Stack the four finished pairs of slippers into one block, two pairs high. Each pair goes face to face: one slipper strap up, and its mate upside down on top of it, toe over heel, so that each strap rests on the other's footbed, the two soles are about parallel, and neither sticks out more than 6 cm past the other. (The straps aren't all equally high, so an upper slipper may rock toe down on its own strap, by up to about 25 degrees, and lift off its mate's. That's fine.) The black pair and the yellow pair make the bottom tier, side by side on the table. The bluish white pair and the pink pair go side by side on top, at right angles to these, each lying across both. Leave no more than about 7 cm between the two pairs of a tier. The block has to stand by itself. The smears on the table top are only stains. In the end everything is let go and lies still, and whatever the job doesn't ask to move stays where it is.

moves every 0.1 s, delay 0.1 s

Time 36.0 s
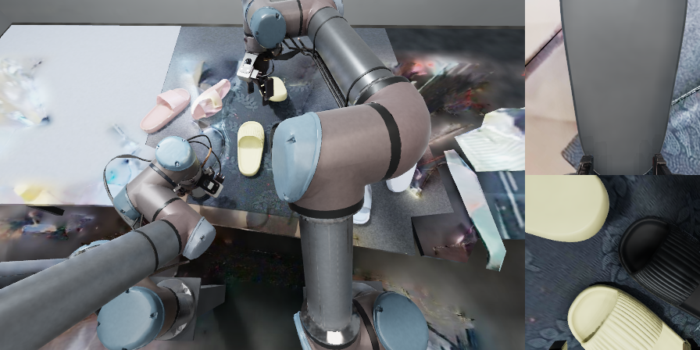C565 R496651395498598480563485424088 L443679321487598514582502557050

R501500501500438513500
R500500501500457509500
R500500501500476505500
R500501500500488502500
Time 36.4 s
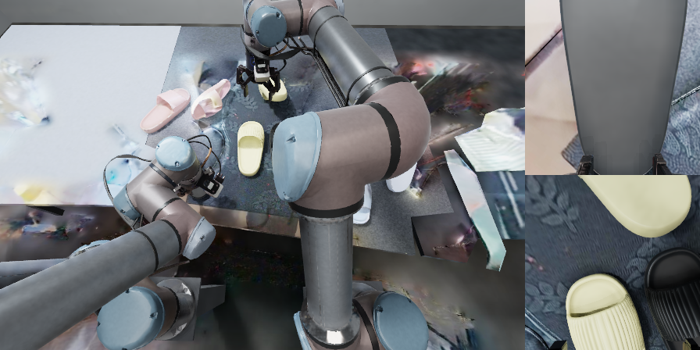C565 R496650395498598480595495468088 L443679321487598514582502557050

R500501500500494501500
hold
hold
hold
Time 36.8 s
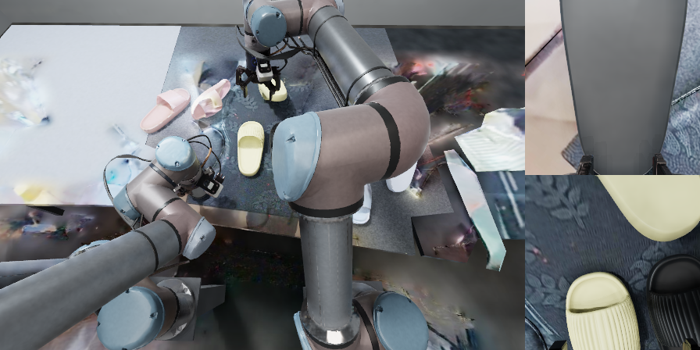C565 R496650395498598479597496475088 L443679321487598514582502557050

hold
R502502503501498500500
R508505512502494501500
R517509525504488502500
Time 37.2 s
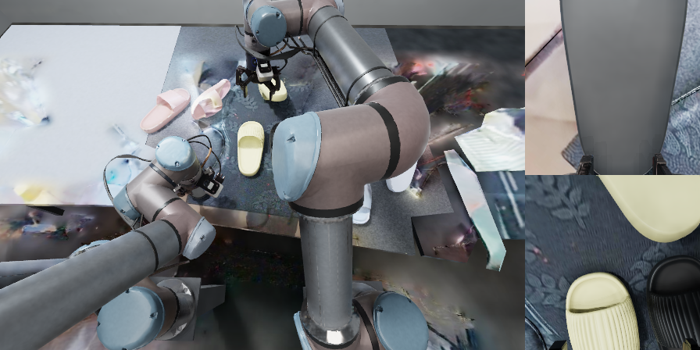C565 R496650395499598480597497477088 L443679321487598514582502557050

R528514539507481503500
R537517551509475503500
R543519557511471503500
R545519558511471502500
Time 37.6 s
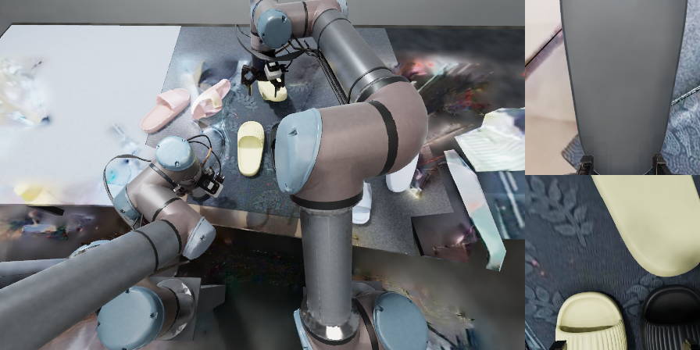C565 R501654403499599484600500490088 L443679321487598514582502557050

R542517552510473501500
R534513541508479500500
R524509528505486500500
R514505517503492500500
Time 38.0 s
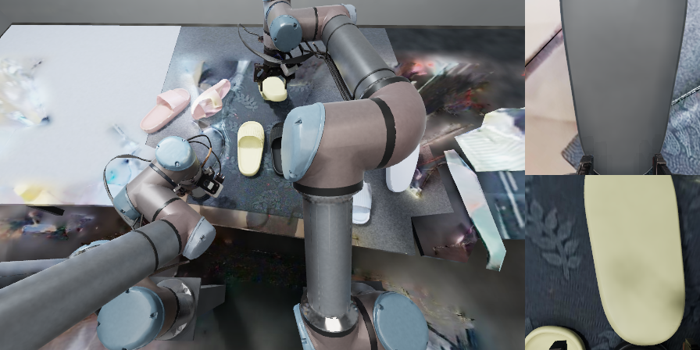C565 R512658417500600493599501515088 L443679321487598514582502557050

R508502509501496500500
R504501505
R502500502
hold
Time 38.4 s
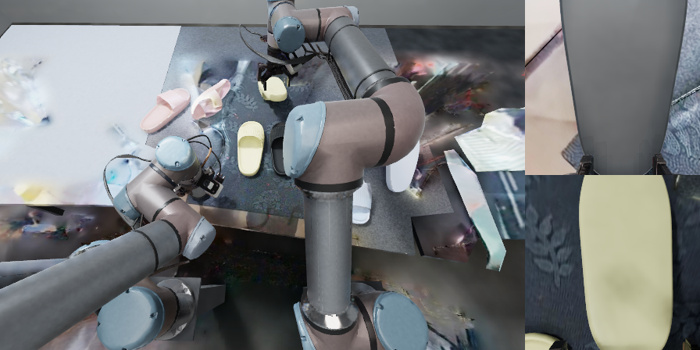C565 R514659419501600494598500518088 L443679321487598514582502557050

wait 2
R502505500
R503511499
R504517498501499500500
R504522497
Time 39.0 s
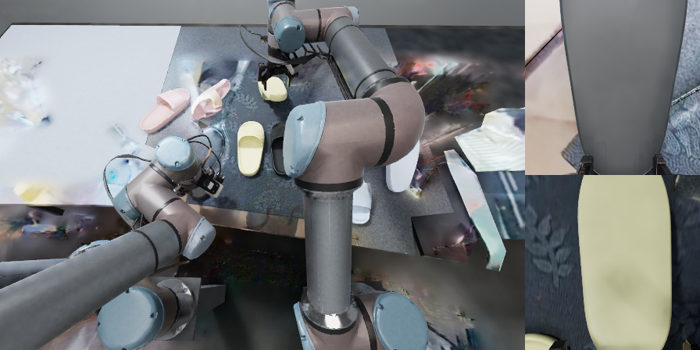C565 R514660419501600494598500518088 L443679321487598514582502557050

R504519497
R504518497
R504517498501499499500
R504519497
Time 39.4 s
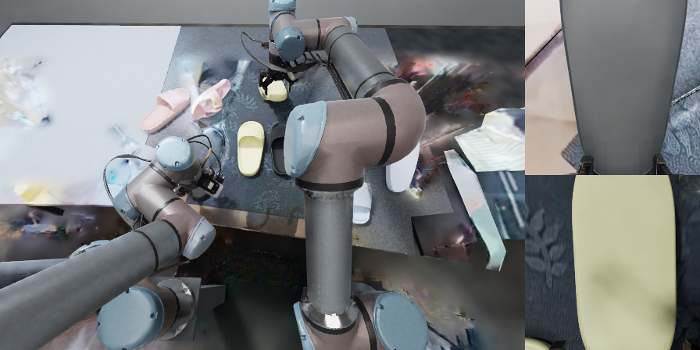C565 R515666418501600494598500519088 L443679321487598514582502557050

R504521497500498499500
R503518498
R502517501
R501518503
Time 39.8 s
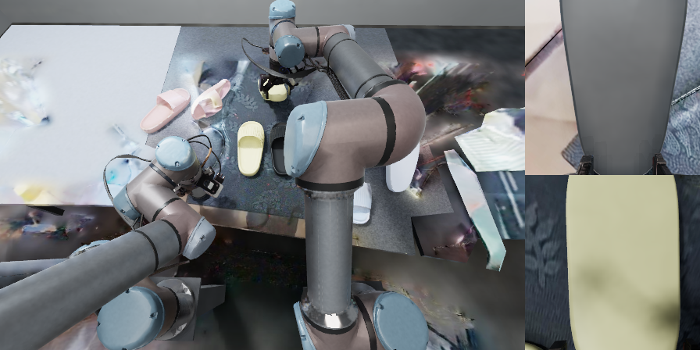C565 R516669418502600495598499520088 L443679321487598514582502557050

R500515503
R500510503
R500507502500500500460
R500504502500500500460
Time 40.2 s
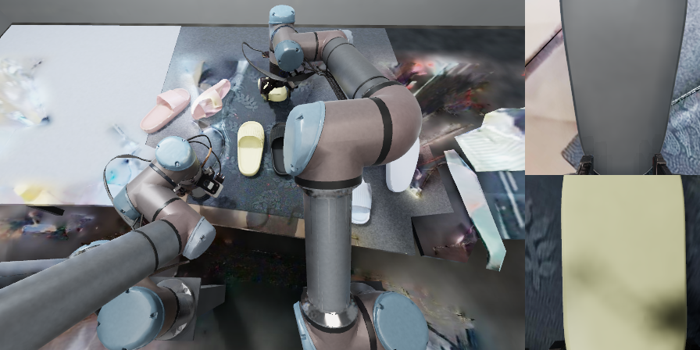C565 R516673418502600494598499521088 L443679321487598514582502557050

R500502502501500500460
hold
R500501501501500500460
R500501500500500500460
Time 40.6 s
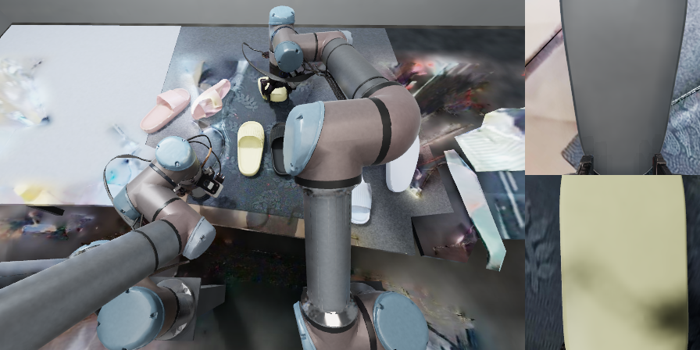C565 R516674419502600495598499521074 L443679321487598514582502557050

R500493499500500500460
R500486499500500500460
R500465499
R499444500
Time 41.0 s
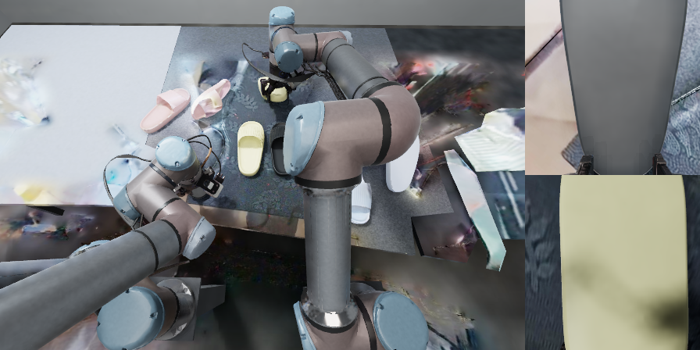C565 R516673418502600494598499521074 L443679321487598514582502557050

R490429489500508500490
R481421477499516500490
R472418465499524500490
R474436470499520500490
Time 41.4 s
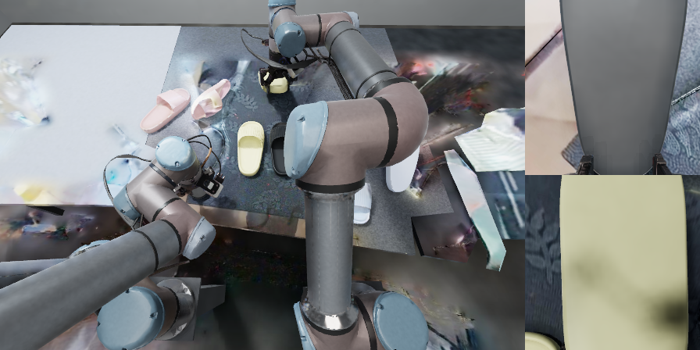C565 R515659416502600494599499516074 L443679321487598514582502557050

R472435466499523499490
R470434463499524499490
R466428458498527499490
R472441466499522499490
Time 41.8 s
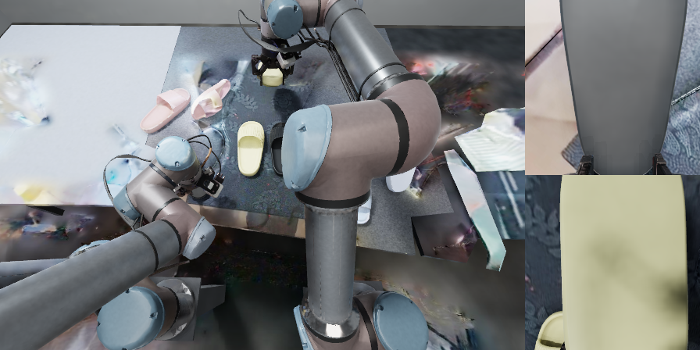C565 R507641407501600492600498493074 L443679321487598514582502557050

R480458476499536498490
R488474485500550496490
R494485492500564495490
R496491496501574494490
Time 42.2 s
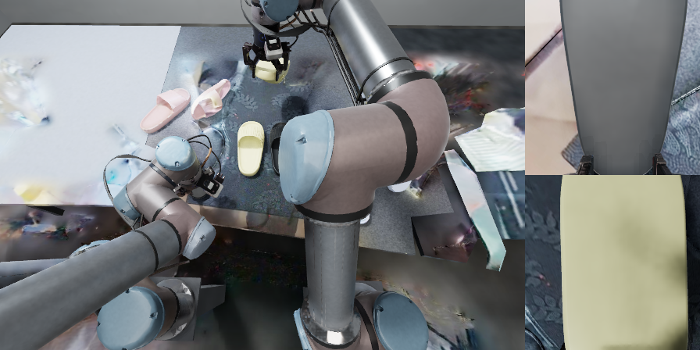C565 R503633402501600491595496468074 L443679321487598514582502557050

R498494498501579493490
R498496499501582493490
R499496499501583493490
R499497499500584493490
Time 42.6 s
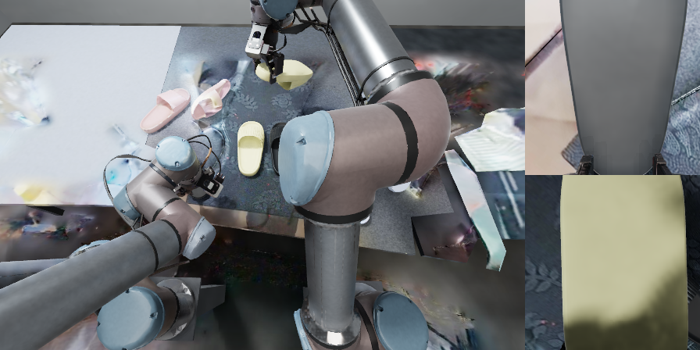C565 R502632401500600491556492417074 L443679321487598514582502557050

R499497499500584493490
R499497500500584493490
R499497500500584492490
R500498500500584492490
